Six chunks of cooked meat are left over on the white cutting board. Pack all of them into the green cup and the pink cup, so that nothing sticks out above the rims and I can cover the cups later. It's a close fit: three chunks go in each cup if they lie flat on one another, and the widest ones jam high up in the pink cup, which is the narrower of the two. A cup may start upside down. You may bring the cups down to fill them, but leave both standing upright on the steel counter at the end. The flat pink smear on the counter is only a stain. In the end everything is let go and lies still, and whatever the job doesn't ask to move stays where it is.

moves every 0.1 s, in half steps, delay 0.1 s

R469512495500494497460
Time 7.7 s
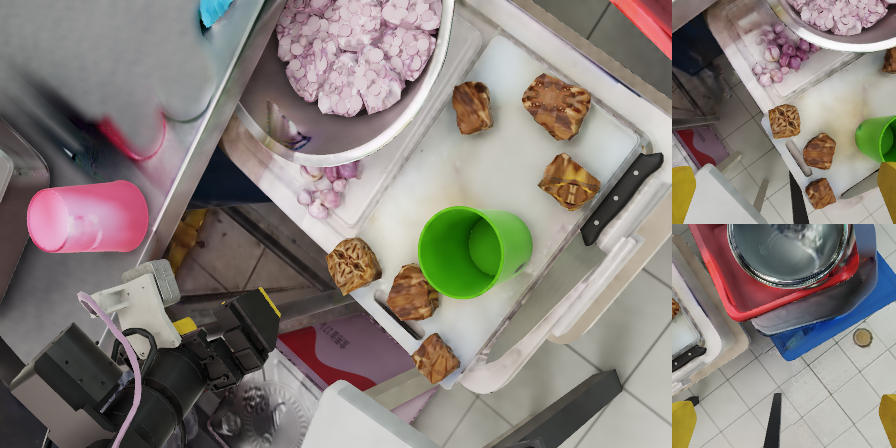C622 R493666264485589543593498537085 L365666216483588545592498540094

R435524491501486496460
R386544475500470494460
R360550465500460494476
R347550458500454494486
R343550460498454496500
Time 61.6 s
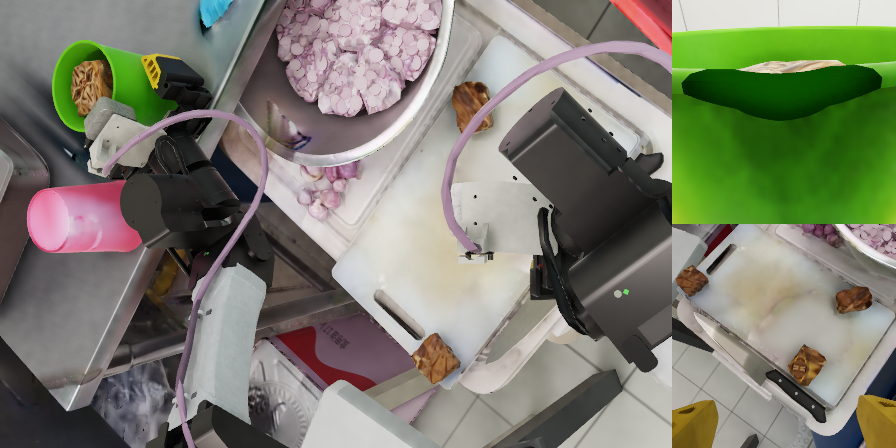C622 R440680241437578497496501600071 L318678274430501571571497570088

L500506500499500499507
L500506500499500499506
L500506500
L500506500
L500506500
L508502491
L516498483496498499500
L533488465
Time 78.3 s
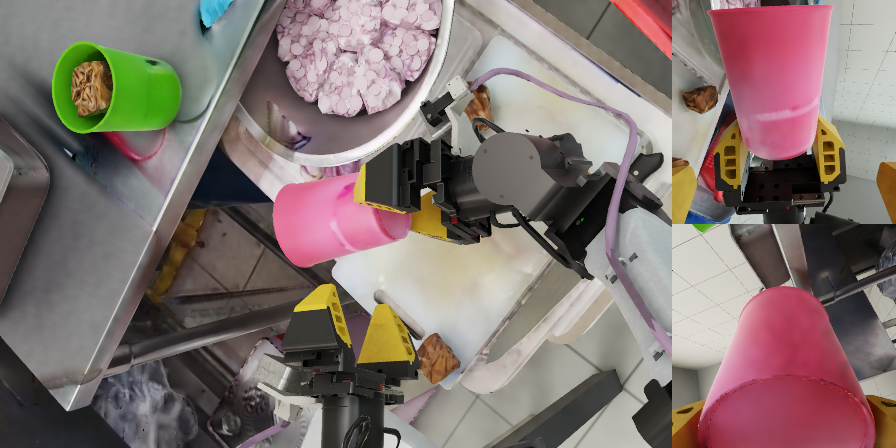C622 R398684241402502479509594468073 L397674221483533593489406531094

R499516504 L490510496492494503500
R499508501 L491510497493496504500
L494508497494496503500
L496504499
hold
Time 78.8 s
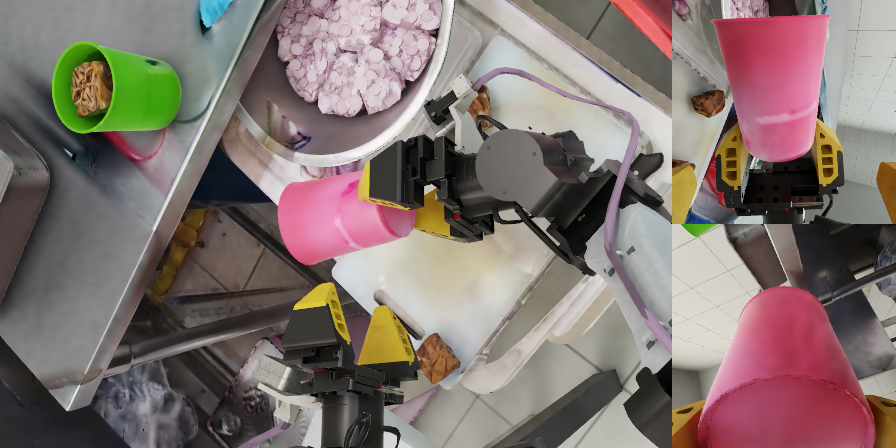C622 R397686241402503479510594466073 L396676220480536591489407534094

hold
hold
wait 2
L501494525508504500500
L500488550517506499500
L495506572514504500500
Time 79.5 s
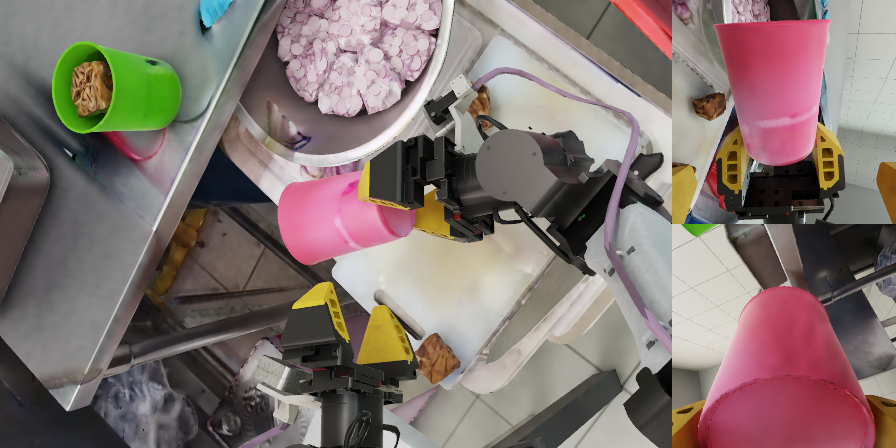C622 R397686241402503479510594466073 L395675224480534592489406532094

L490528581508504500500
L488538577504504501500
L488530571506504500500
L491520563507504501500
L490520557506504500500
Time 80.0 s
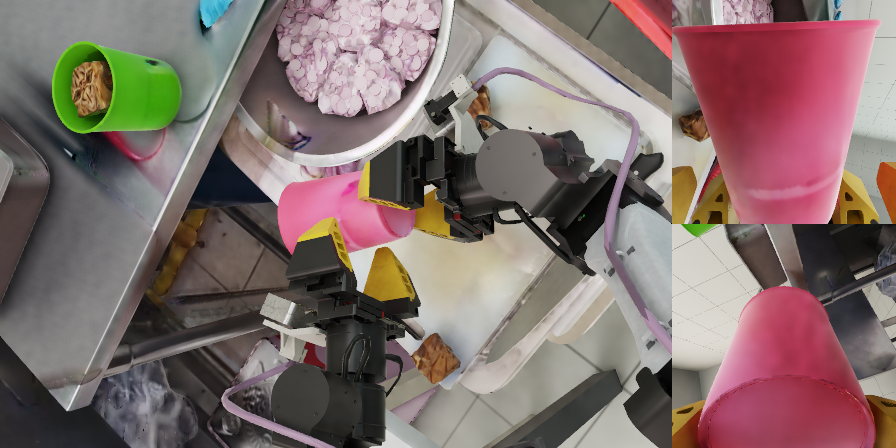C622 R397686241402503479510594466073 L392684237478538590488408536094

L493516543504504501500
L495514531
L499504518504504501500
L499496510507504501500
L499496504504504501500
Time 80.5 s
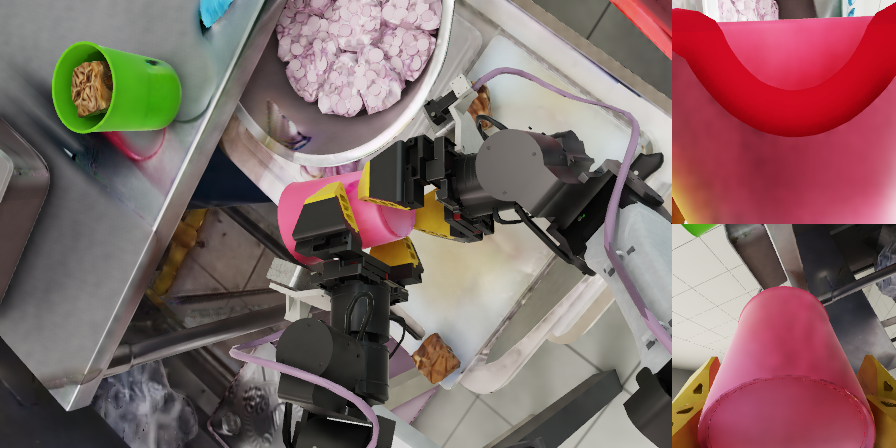C622 R397686241402503479510594466073 L391687243479539590488408537094

L500496503
hold
hold
hold
L500502500503500500460
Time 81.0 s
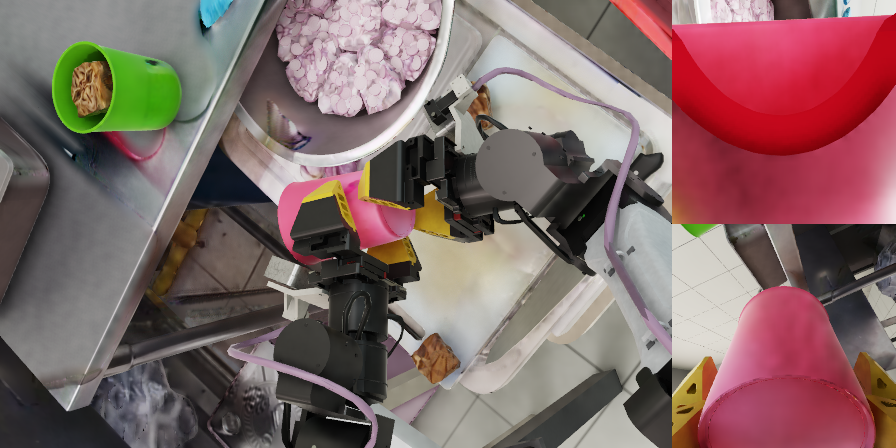C622 R397686241402503479510594466073 L391686243479537590489407536094

L500504497500500500460
L500504497500500500460
L500504497500500500460
L500504497500500500460
L500504497
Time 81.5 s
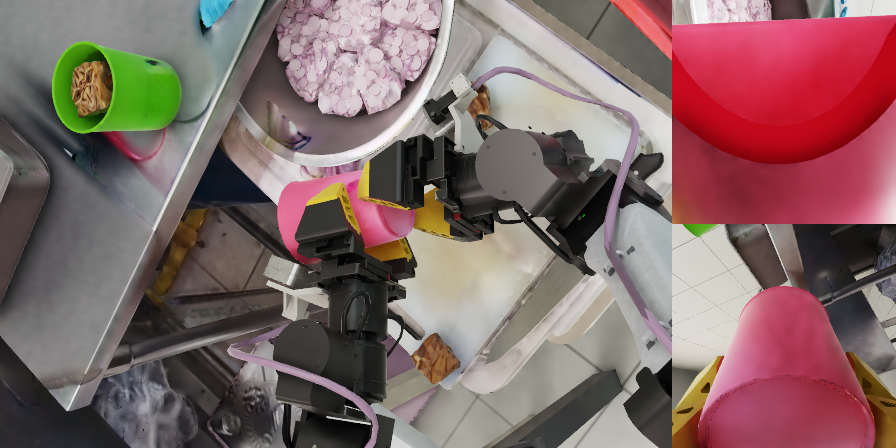C622 R397686242402503479510594467073 L391686244479536591489407535077

hold
hold
hold
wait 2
R500500500497500500522
R500500500497500500522
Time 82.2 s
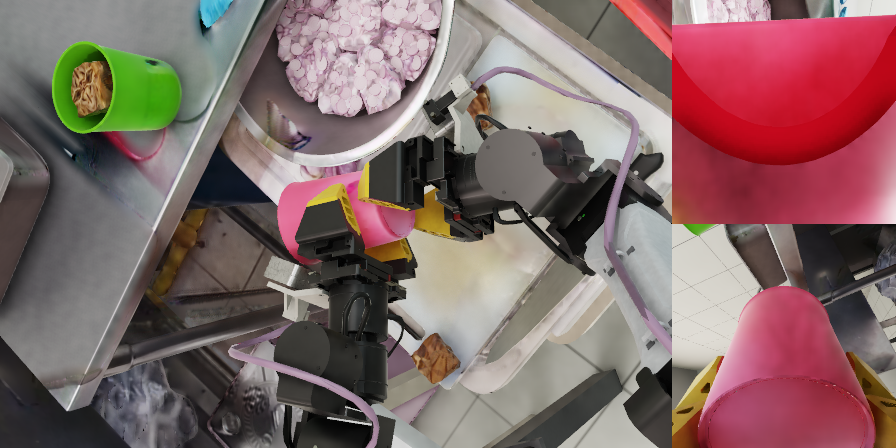C622 R397686241402503478510594467074 L391686243479536591489407534077

R500500500497500500519
L500496503
L500492503
L500490503
R521500498504496501500 L500490503
R541500497504494501500 L500492503
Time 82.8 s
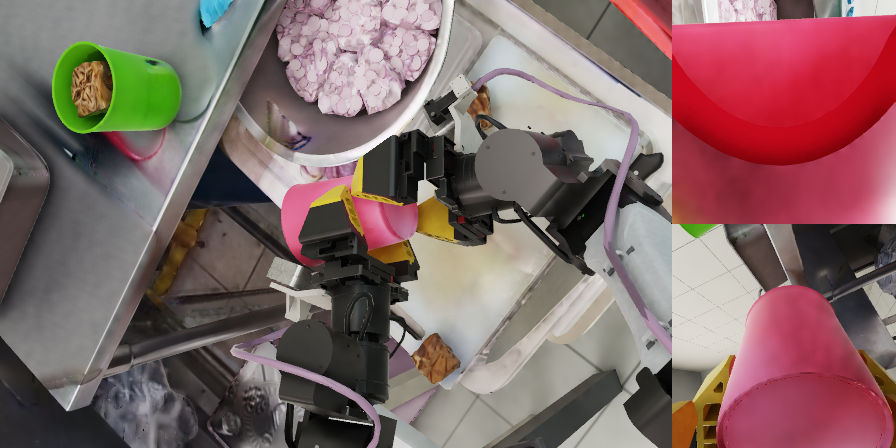C622 R397686241402502478510593465093 L391688243479538590489407536077

R579502500504492501500 L500492503
R610502499504490501500 L499492501501500501490
R594512479536476506500 L489494495495506517490
R558528459567464508500 L480496486488510533490
R523558429575450502500 L461488477485516554490
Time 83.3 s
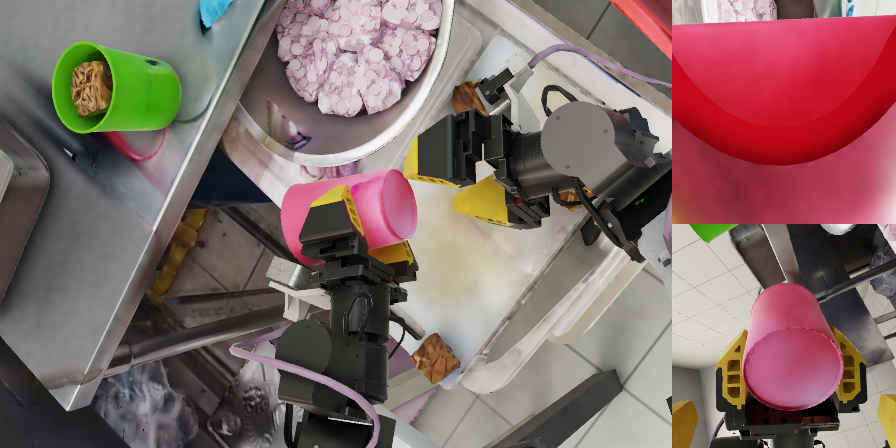C622 R412689244404505472511598481093 L388688242478539589498408540077

R510582413569444494500 L448478470484522570490
R503570409568440498500 L430468464483522583490
R501558408569436502500 L421462461482524590490
R500556415571438504500 L418462459480524594490
R498560421574438501500 L418464459479524595490
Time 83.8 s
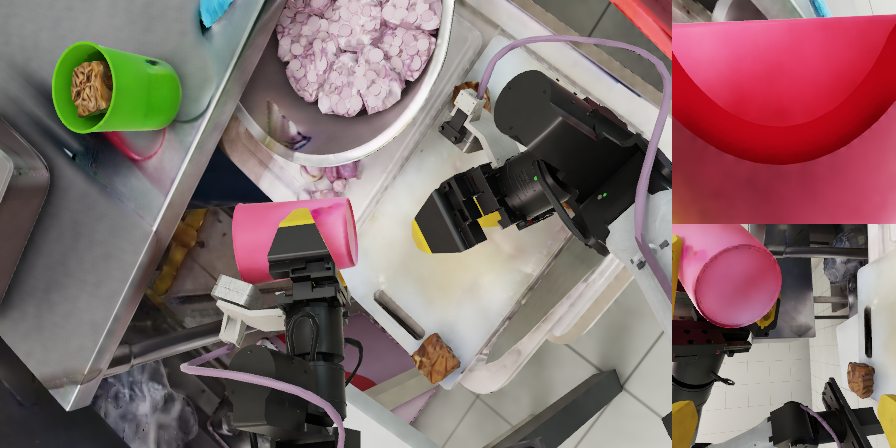C622 R409695233415521451509596526093 L372683234467535588538420547077

R499568422575438496500 L418460461480524597490
R498574426579440495500 L418456464482524601490
R502578428579440492500 L418452464482524601490
R508578430576442492500 L417446466485522601490
R508576436575444491500 L417456466483518591490
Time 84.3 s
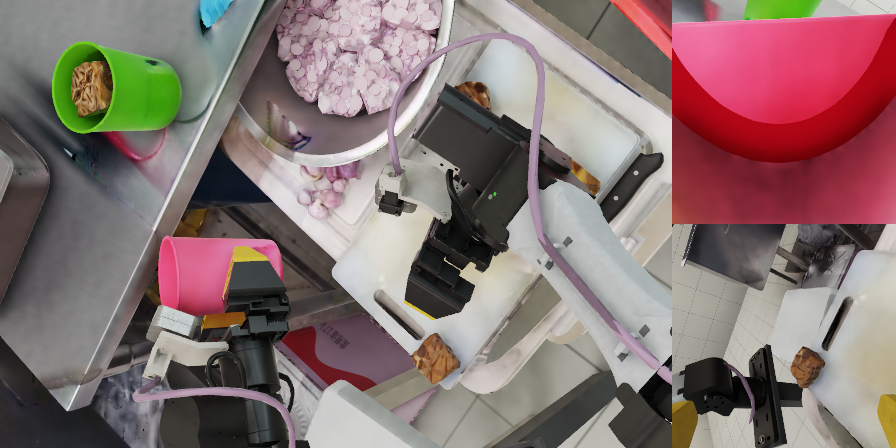C622 R403704221436549441485568572093 L349677222453524585577464553077

R505572442575446491500 L418468467484514581490
R503568448575446491500 L437478474486512561490
R500566450575446491500 L453482480490510546490
R501566452575448491500 L480484495495510531490
R503564450573448489500 L496484504499510521490
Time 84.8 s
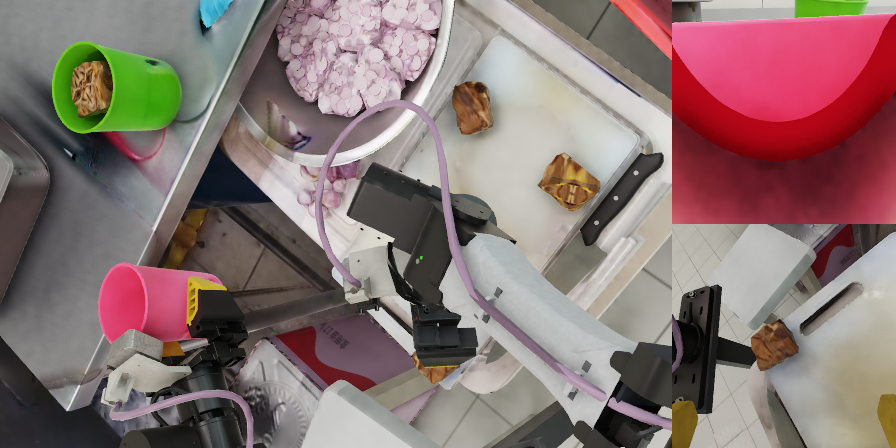C622 R398712211452573451459531586093 L336676215448518583584492554077

R503560450568452489500 L503486508502508513490
R501554452561456491500 L504490507503506508490
R504546460545466490500 L503492506503504506490
R509538467534474490500 L502494504
R511528486521484489500 L502498504
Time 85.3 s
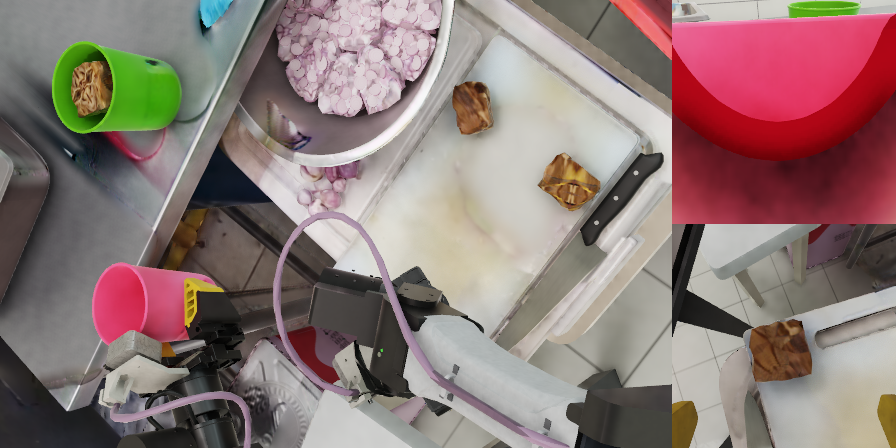C622 R395718199463587467436502577093 L336674216449515585586497552077

R514520497512492490500
R516516501505496491500 L500506503
R520516499501498490500 L500508500
R520516497500498489500 L500508500
R521516495500498489500 L501506499
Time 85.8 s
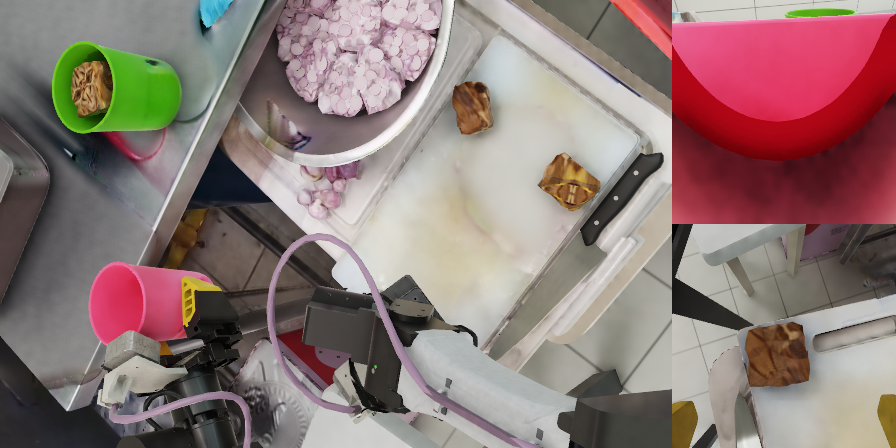C622 R394719200464589471434497575093 L336674217450514585586497551077

R520516497500498489500 L500504500
R515514495500498492500
R511510497498500493500
R507506496
R504502496
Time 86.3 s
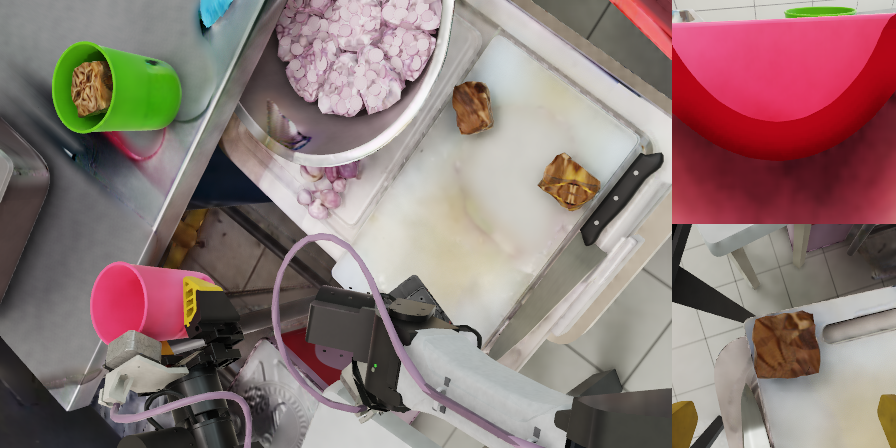C622 R397721199468590471434501575093 L336674217450514585586497551077

R501502499
hold
hold
hold
R494504495499496501470
R490506490499494501470
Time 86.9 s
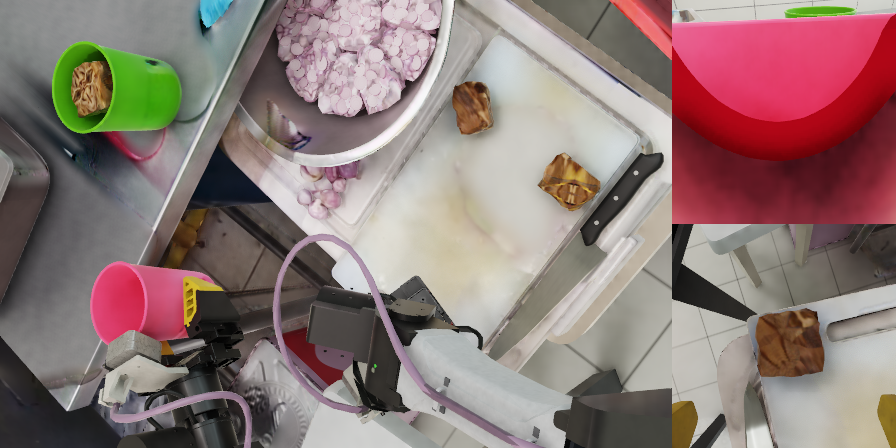C622 R397721199469590471433501575080 L336674217450514585586497551077

R483512486499490501484
R474510484500488503500
R467506483500488506500
R467506483499488507500
R467512485499490510500
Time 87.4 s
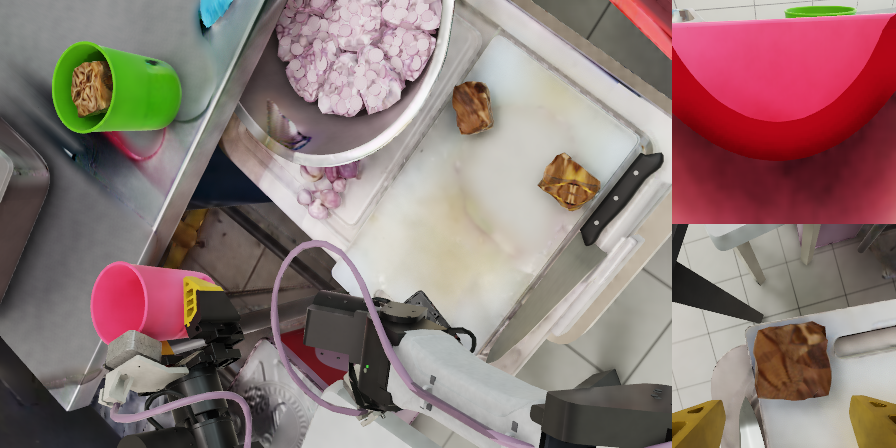C622 R394726197472591470429502571064 L336674217450514585586497551077

R466520487499492510500
R470526488499494510500
R476530488497496509500
R484526491497496506500
R491524492
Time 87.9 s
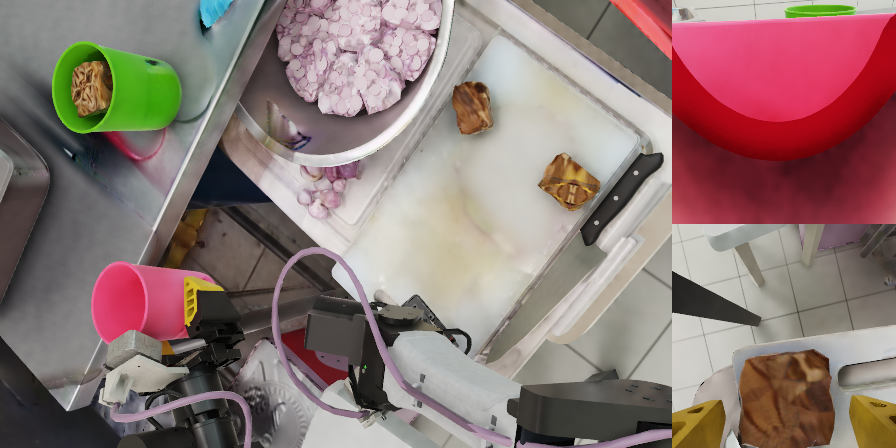C622 R391731195471591469428501569064 L336674217450514585586497551077

R498518493
R498512493
R498506493
R498504493
R498504493
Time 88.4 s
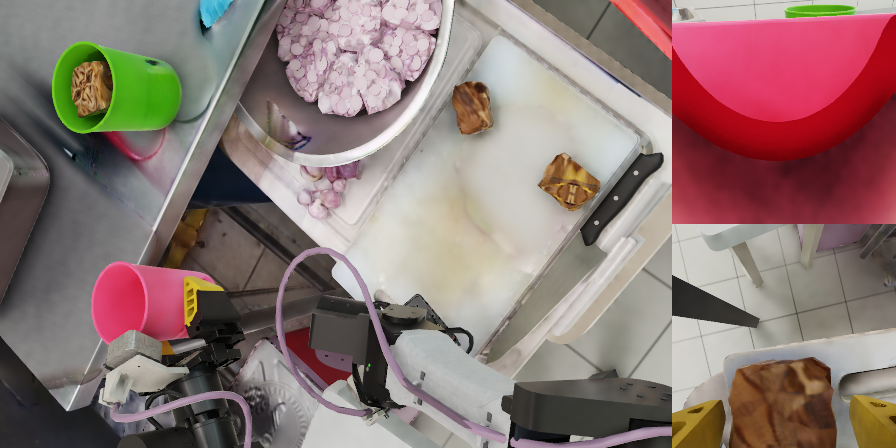C622 R390733195471591469428501569064 L336674217450514585586497551077

R500504494
R500502494
R500502494
hold
hold
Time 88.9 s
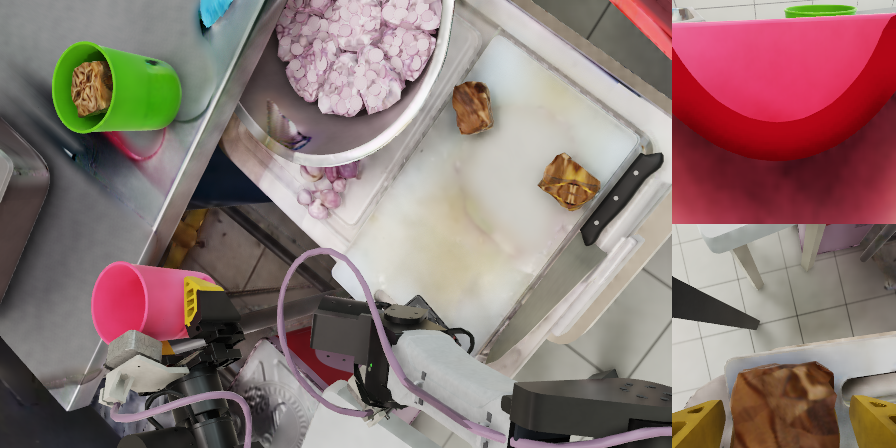C622 R390734194471590468427501569064 L336674217450514585586497551077

hold
hold
hold
R501500501500500500460
R501500501500500500460
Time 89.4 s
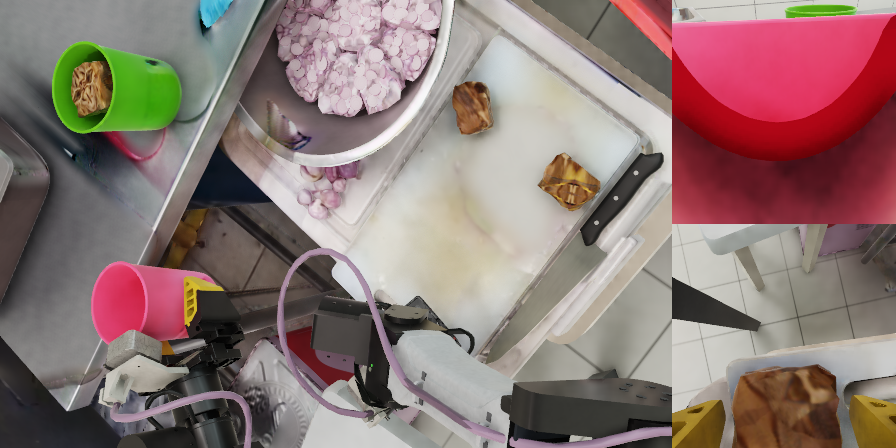C622 R390734194471590468427501568046 L336674217450514585586497551077

R501500501500500500460
R501500501501500499460
R501500501501500499460
R501500501501500499460
R514476500500500492490
